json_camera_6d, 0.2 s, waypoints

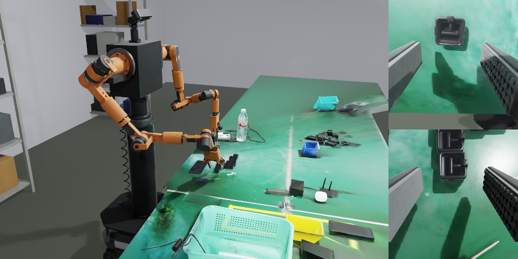R 121 211 1949, 20 59 78, 94 12 -33, 54. L 134 83 2276, 1 94 34, -34 33 -88, 54. Camera 909, 0 -94 -34
{"right": {"position": [0.121, 0.211, 1.949], "rotation": [0.288, -0.795, 0.533, 0.936, 0.117, -0.331], "gripper": 0.054}, "left": {"position": [0.134, 0.083, 2.276], "rotation": [0.940, 0.112, -0.323, -0.342, 0.325, -0.882], "gripper": 0.054}}

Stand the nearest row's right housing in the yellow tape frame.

{"right": {"position": [0.124, 0.219, 1.960], "rotation": [0.287, -0.794, 0.535, 0.938, 0.120, -0.324], "gripper": 0.055}, "left": {"position": [0.135, 0.083, 2.279], "rotation": [0.942, 0.107, -0.318, -0.336, 0.327, -0.883], "gripper": 0.056}}
